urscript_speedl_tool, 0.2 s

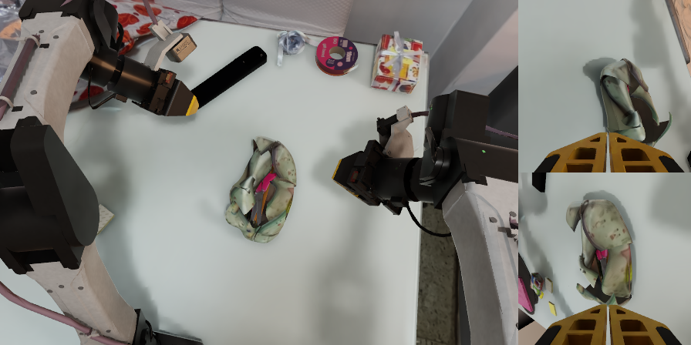R 129 545 200, -55 78 31, 72 63 -30, 0. L -115 545 329, 72 70 0, 58 -59 -56, 0. Camera 701, 0 93 36, 100 0 0

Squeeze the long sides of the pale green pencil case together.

speedl(in_tool([0.001, 0.001, 0.003, 0.00, 0.00, 0.00]), a=5) # right
rq_move(255) # right
speedl(in_tool([-0.005, -0.001, 0.005, -0.02, -0.04, -0.02]), a=5) # left
rq_move(255) # left
